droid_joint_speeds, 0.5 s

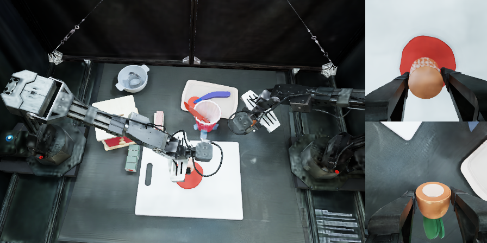R joints -27 -13 47 1 46 -66, 125 -223 85, 6 15 -99, 77 62 15, 39. L joints -8 15 11 5 40 -12, -53 -9 93, -1 -38 -92, -100 0 1, 36. Camera -310 3 958, 43 2 -90, 5 -100 1

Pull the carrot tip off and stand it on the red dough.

[-0.09, 0.28, 0.03, 0.00, -0.06, -0.29, 1.00, -0.03, 0.14, 0.05, 0.04, -0.15, -0.05, 1.00]
